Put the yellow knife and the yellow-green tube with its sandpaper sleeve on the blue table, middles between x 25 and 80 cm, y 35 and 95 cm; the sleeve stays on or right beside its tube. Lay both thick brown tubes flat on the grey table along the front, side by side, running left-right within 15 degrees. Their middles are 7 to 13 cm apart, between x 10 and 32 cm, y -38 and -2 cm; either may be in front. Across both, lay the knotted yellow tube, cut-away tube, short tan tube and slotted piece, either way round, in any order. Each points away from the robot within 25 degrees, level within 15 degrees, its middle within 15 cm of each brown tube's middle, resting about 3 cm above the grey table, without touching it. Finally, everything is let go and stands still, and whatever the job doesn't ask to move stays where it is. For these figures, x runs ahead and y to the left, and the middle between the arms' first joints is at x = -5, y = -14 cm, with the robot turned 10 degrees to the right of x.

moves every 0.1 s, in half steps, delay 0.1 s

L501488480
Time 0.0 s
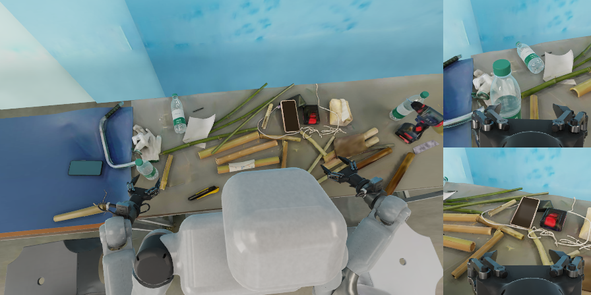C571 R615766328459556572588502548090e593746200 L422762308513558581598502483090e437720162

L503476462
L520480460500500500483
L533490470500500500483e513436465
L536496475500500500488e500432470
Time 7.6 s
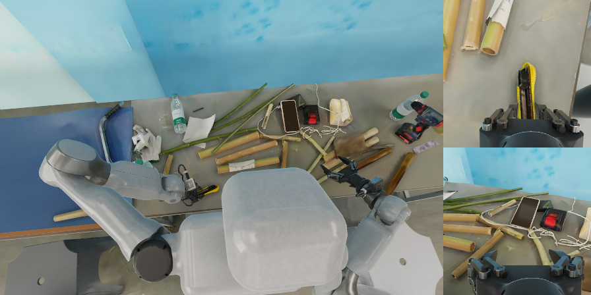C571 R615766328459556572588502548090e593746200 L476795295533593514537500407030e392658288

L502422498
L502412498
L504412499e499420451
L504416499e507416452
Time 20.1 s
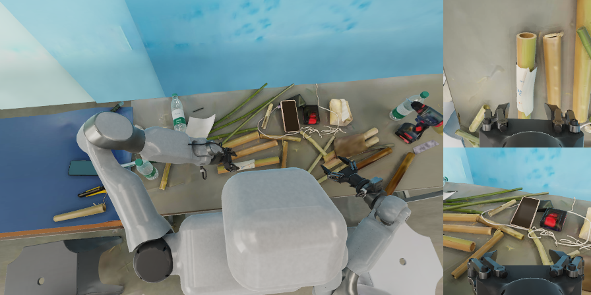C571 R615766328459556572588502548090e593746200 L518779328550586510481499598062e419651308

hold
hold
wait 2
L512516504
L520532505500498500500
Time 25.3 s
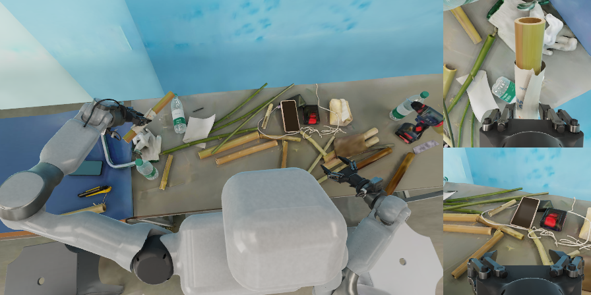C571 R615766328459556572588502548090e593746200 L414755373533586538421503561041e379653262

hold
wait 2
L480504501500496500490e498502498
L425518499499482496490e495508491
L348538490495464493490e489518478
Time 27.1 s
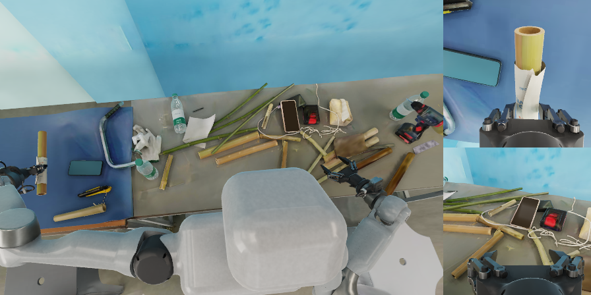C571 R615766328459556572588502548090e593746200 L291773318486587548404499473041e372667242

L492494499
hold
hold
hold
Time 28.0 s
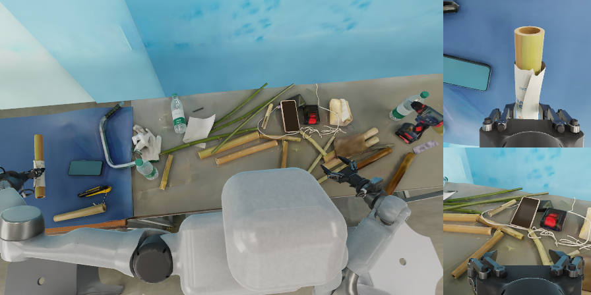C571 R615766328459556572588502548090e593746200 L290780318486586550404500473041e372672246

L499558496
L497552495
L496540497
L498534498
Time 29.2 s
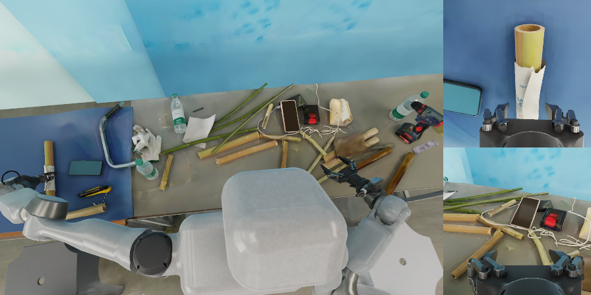C571 R615766328459556572588502548090e593746200 L290795318486586549404499473064e374684256

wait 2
L500486500
L500472500
L500456502
L502450500
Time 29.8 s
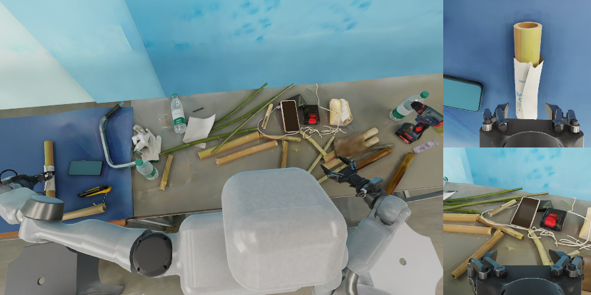C571 R615766328459556572588502548090e593746200 L289791317486586548404499473064e373680254

L503440505
L503434505
L503432507
L503434507
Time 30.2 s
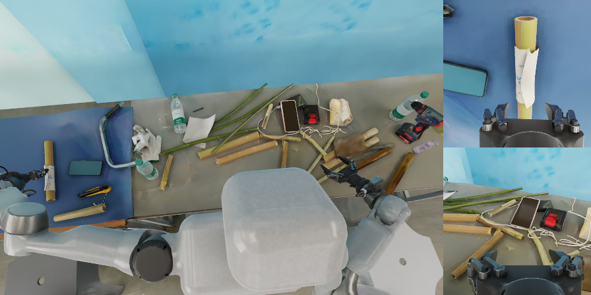C571 R615766328459556572588502548090e593746200 L289777317486587548404499473064e372671246

L503460505e500474484
L503486507e502486502
L502504498
hold
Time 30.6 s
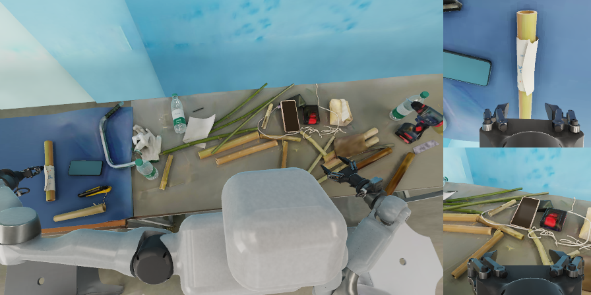C571 R615766328459556572588502548090e593746200 L289772318486586549404499473064e372667243

hold
L502496502
hold
hold
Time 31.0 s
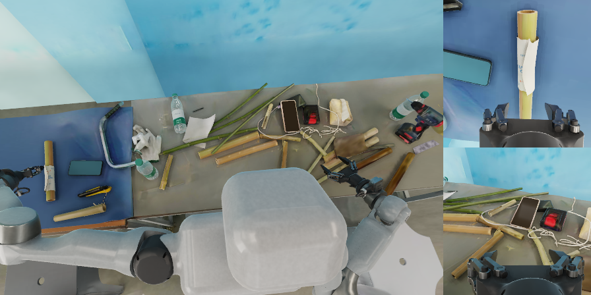C571 R615766328459556572588502548090e593746200 L290772318486586549404499473064e372667243

L501504496
L500504498
hold
hold
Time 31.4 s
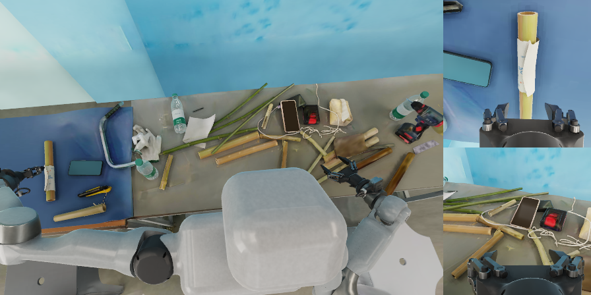C571 R615766328459556572588502548090e593745200 L290773318486586548404499473064e372667243

hold
R509506495497498493500e508494497
R533522484489494478500e534476489
R567538471480488459500e568450477
R597548459472480439500e599422474
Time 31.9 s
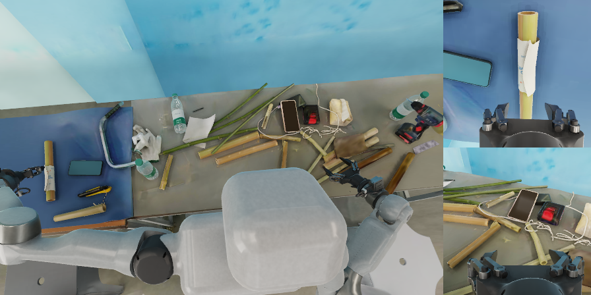C571 R622771325466567566585493552090e600739199 L290772318486586549404499473064e372667243

R620546452464468424500e620396479
R634534454459458417500e634372493
R636516469458446413500e637356516
R621504487456436413500e632348541
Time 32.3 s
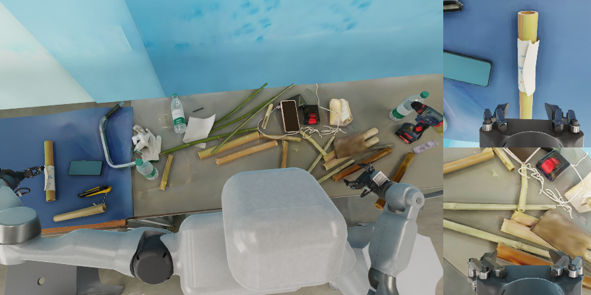C571 R650778316499592540554467577090e623718198 L290772318486586549404499473064e372667243

R597496512455428419500e618350567
R566498532456424427500e602362591
R536504548460424438500e580382604
R507516551463428450500e559406607
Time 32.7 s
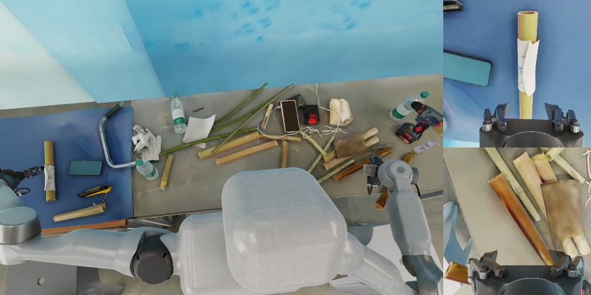C571 R666776320531592523499476597090e641695209 L290772318486586549404499473064e372667243

R489524547467438463500e542432601
R480526538475452474500e527454583
R483518522486472486500e515474553
R491510505493488495500e505490523
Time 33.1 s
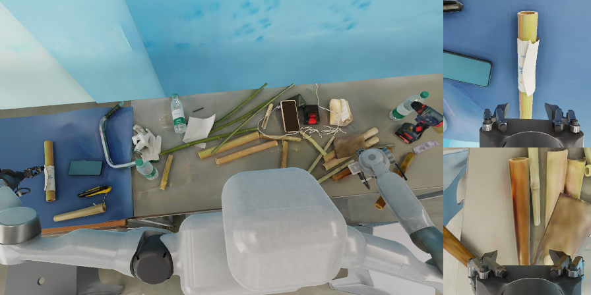C571 R665779329545587521459500591090e649682226 L290772318486586549404499473064e372667243

hold
hold
hold
hold
R510524503500502500475
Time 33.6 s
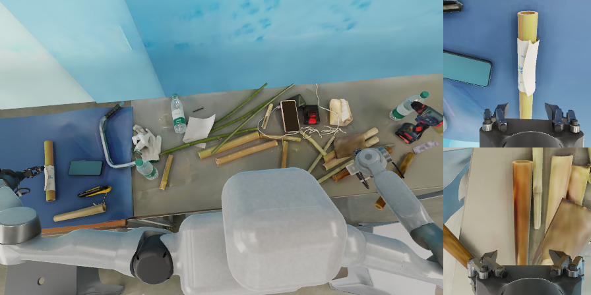C571 R664780329546587520456502590090e650681228 L290772318486586549404499473064e372667243

R517548507500504500475
R524558503498502500476
R523558505498500500489
R520542503498502500495
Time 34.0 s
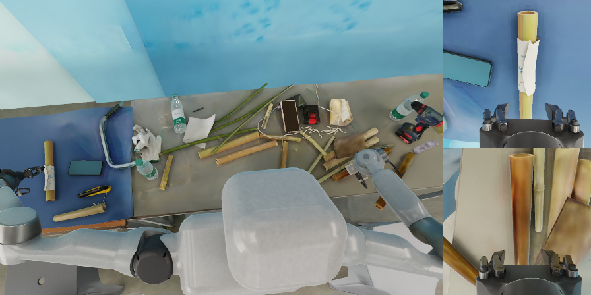C571 R668788331546586521457501590062e651680233 L290772318486586549404499473064e372667243

R514528502
R509520505
R510522503
R510522501
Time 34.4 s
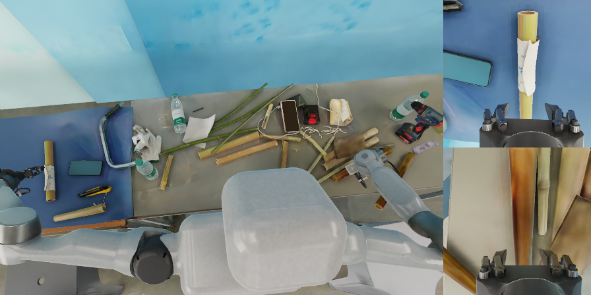C571 R671794332546587520457502590059e651679238 L290772318486586549404499473064e372667243

R510522501
R508518501
R506514501
R504508499498500500460
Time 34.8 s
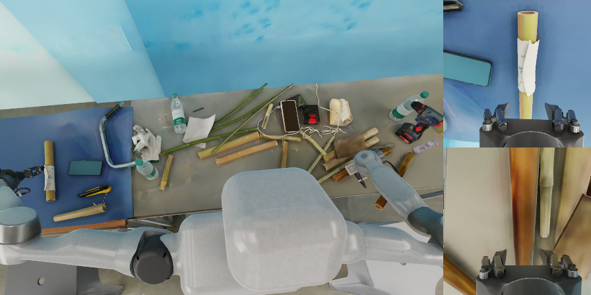C571 R672798333546587520457502590059e651679241 L290772318486586549404499473064e372667243

R502504498498500500460
R500502498500500500460
R498502498500500500466
R498502498500500500466
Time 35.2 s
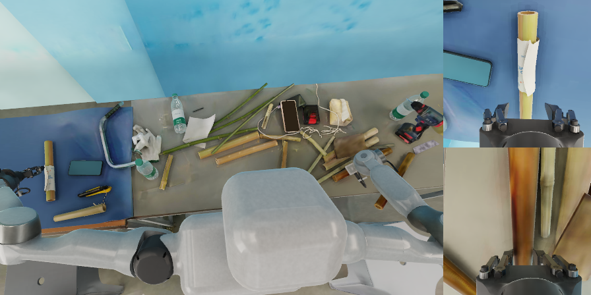C571 R673798333546586520457503590035e652679242 L290772318486586549404499473064e372667243

R501502496500500500466
R499486496
R498472498
R499452504
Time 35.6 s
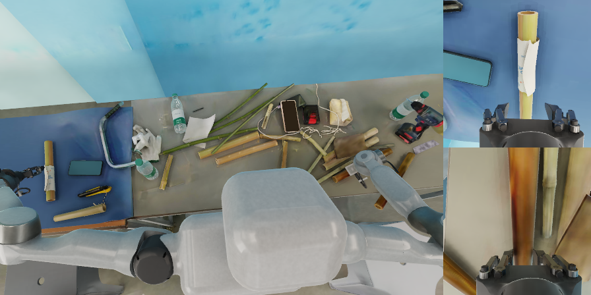C571 R673797332546587519457504590035e651679240 L290772318486586549404499473064e372667243

R501440508
R501424508
R501414506
R503410508
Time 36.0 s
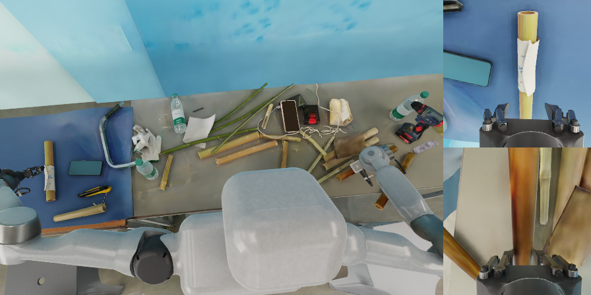C571 R673785332546587518456504590035e651680233 L290772318486586549404499473064e372667243

R503414508
R501448506
R499478506
R500496502
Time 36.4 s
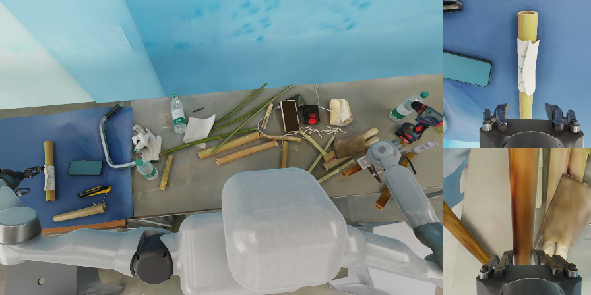C571 R673773333546587519457503590035e650682228 L290772318486586549404499473064e372667243

R499496504
R499496504
R499496504
hold
hold
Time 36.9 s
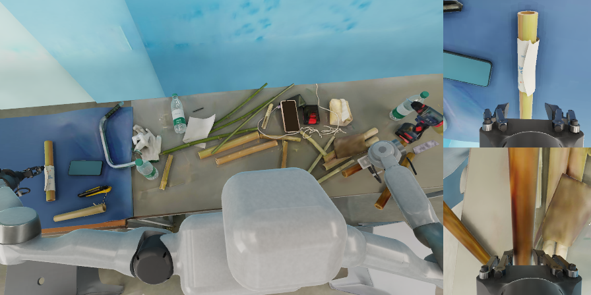C571 R673772333546586520457503590035e650682228 L290772318486586549404499473064e372667243

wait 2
R492498511500496498490e501500506
R471492546505484497490e505498521
R436482596509464493490e508494544
R394474636513446492490e509492564
